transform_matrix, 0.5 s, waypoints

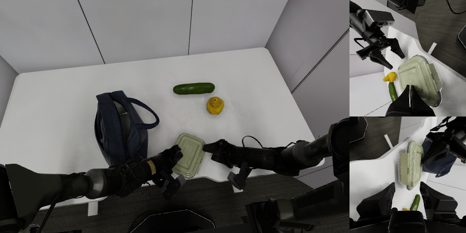R 202 -172 64, 39 74 -55, 26 49 83, 59. L 201 -66 72, 38 -68 -63, -29 56 -78, 0. Camera 18 -28 688, 47 -6 -88, -13 -99 0
right matrix: -0.883 0.260 0.390 0.202 0.469 0.488 0.736 -0.172 0.001 0.833 -0.553 0.064; gripper: 0.059
left matrix: -0.880 -0.288 0.377 0.201 -0.474 0.560 -0.680 -0.066 -0.015 -0.777 -0.629 0.072; gripper: 0.000

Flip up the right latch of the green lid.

right matrix: -0.899 0.252 0.359 0.208 0.438 0.495 0.751 -0.159 0.011 0.832 -0.555 0.050; gripper: 0.058
left matrix: -0.881 -0.327 0.341 0.191 -0.472 0.622 -0.625 -0.051 -0.007 -0.711 -0.703 0.048
